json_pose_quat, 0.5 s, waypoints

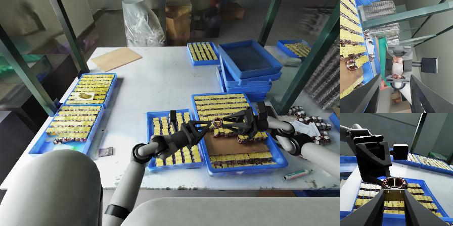R 462 -125 194, 5 100 -1, 97 -5 25, 24. L 450 -59 187, 45 -89 11, -24 -1 97, 37. Base. Camera 64 64 643, 71 1 -71, 0 -100 -1
{"right": {"position": [0.462, -0.125, 0.194], "rotation": [0.417, -0.450, -0.550, -0.567], "gripper": 0.024}, "left": {"position": [0.450, -0.059, 0.187], "rotation": [0.700, 0.664, 0.081, 0.251], "gripper": 0.037}, "base": [0.000, 0.000, 0.000]}

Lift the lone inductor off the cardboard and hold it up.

{"right": {"position": [0.464, -0.126, 0.196], "rotation": [0.416, -0.450, -0.548, -0.570], "gripper": 0.017}, "left": {"position": [0.451, -0.061, 0.190], "rotation": [0.703, 0.660, 0.080, 0.252], "gripper": 0.038}}
